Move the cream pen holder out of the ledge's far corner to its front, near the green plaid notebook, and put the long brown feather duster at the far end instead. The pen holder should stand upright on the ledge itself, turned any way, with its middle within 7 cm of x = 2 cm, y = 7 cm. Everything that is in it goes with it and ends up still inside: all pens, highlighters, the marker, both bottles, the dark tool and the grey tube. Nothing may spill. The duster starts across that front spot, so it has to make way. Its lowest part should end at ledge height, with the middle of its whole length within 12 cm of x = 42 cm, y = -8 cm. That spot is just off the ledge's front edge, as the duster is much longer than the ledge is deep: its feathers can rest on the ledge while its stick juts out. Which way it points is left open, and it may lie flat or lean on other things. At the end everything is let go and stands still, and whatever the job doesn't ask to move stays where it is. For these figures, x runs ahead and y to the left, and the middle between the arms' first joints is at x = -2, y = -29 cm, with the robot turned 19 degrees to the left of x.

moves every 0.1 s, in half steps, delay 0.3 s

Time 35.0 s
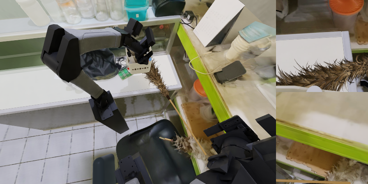C564 R570602253567565535547499412075 L510631367572568517514509401052

L421524434488512500490
L422528432487514499490
L423530430487514499490
L430530430487514499490
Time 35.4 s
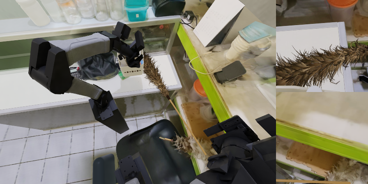C564 R570602253567565535547499412075 L498632362572567517514509401052

L439546430487514499490
L448562433488516497490
L463560440487514495490
L477570448487514495490
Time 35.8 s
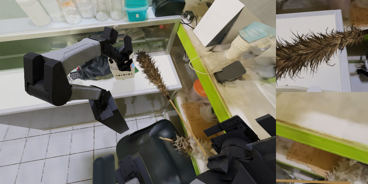C564 R570602253567565535547499412075 L485635358571568516514509401052

L490572457491512492490
L500558468493510492490
L502566476493508492490
L505564484496506491490
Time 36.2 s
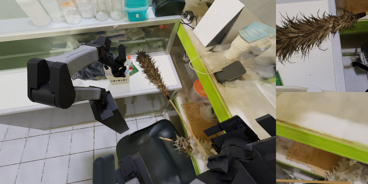C564 R570602253567565535547499412075 L477645353570570512511507401052

L508552491499506490490
L507548488498504492490
L511540493499504490490
L511540493499502490490
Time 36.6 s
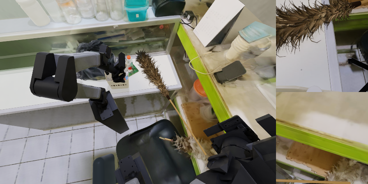C564 R570602253567565535547499412075 L476655350571570509508505400052

L510530487496502491490
L509524484496502491490
L511520485496502491490
L510522483494502490490
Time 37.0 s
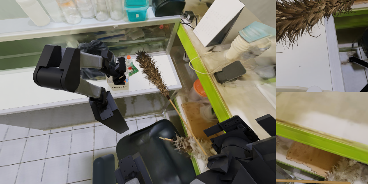C564 R570602253567565535547499412075 L475663350571570509508505400052

L510518478492502491490
L508516477492502491490
L510516478492502491490
L509520475491502492490
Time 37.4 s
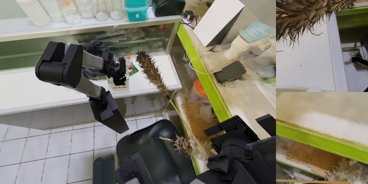C564 R570602253567565535547499412075 L475666352571570511508507401052

L509520473491502492490
L509514473491502492490
L509508475491502492490
L509504475491502492490
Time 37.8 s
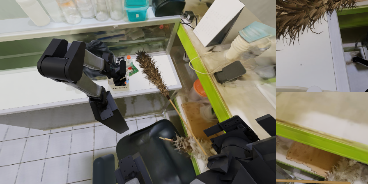C564 R570602253567565535547499412075 L475669352571569511508508401052

L509504473489502491490
L509504473488502493490
L508504470488502493490
L507504472488502493490
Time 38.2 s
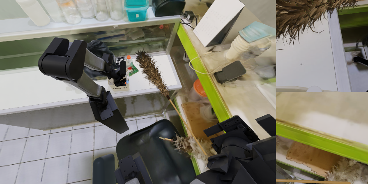C564 R570602253567565535547499412075 L475670352571569512508509401052

L505504475490502494490
L505504475490502494490
L505504475489502496490
L506504478490500497490
